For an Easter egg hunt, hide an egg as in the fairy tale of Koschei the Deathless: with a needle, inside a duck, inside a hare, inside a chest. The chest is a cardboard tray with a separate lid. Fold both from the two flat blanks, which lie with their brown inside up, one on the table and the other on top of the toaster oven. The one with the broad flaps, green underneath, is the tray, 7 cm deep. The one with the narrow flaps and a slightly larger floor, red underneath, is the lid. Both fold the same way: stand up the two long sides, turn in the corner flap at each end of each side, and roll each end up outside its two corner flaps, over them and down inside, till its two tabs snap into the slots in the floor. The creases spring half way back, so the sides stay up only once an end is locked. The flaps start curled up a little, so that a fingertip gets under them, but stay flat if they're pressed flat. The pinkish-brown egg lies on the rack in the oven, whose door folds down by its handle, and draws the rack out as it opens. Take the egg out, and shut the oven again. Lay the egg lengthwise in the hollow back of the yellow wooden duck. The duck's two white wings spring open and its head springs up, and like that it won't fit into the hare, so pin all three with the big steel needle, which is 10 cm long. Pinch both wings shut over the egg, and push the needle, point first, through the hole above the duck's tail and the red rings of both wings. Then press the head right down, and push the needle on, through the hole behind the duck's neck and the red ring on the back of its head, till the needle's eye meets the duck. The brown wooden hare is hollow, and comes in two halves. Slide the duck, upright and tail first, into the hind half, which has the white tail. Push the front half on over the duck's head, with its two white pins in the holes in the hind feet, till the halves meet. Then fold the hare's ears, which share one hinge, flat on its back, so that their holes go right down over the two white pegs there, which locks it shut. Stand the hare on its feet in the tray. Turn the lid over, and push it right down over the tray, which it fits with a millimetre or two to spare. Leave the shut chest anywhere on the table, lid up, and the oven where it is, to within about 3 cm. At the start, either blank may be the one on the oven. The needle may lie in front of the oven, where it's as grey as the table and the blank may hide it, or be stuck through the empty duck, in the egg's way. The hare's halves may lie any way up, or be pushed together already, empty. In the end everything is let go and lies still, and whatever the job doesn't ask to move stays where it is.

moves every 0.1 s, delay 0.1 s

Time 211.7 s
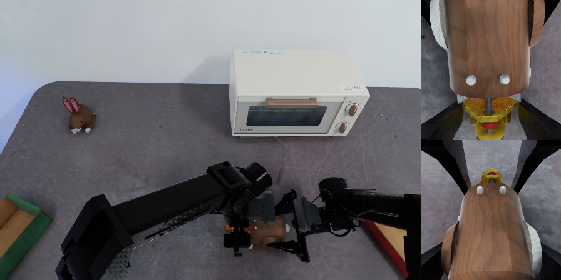C552 R539681317413549502502500600074 L522682318517599501495502400052

L495488500
L494474500
L492464500
L492463500
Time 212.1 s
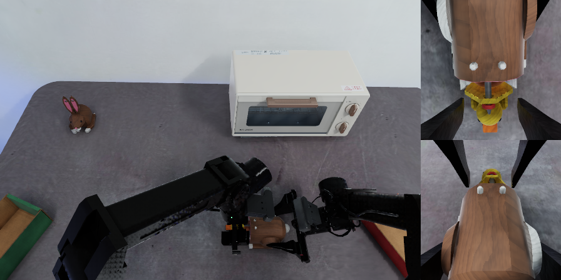C552 R539681317413549502502500600074 L521676318516599501496501400052

L482479508502495499534
L471494516503490497534
L471501521503488496520
L474501523504487495500
